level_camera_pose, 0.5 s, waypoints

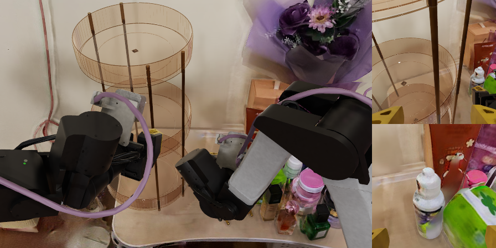R 111 663 563, 31 37 88, 95 -6 -32, 69. L -82 461 461, 35 30 89, 93 2 -37, 49. Camera 806, 0 69 72, 100 0 0
R528666391531537588595494468069 L479615365535530589593502463049

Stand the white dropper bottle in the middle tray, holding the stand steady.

R526668398534530589594497465068 L480614365535527590593501464048
